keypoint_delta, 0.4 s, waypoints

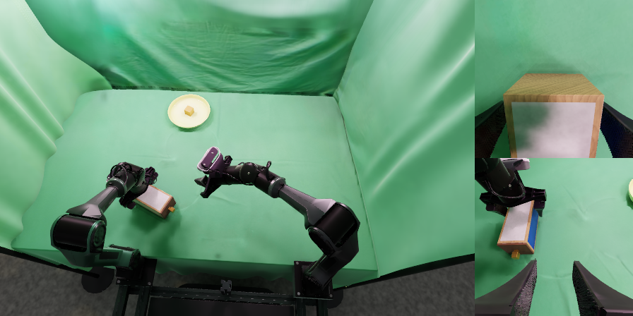R -102 847 397, -71 64 27, 45 13 88, 39. L -338 982 390, -11 99 4, 49 2 87, 98. Camera 1019, 1 88 48, 100 -1 0

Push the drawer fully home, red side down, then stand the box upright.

R500500500498499496502500504 L502478498503500505498501498
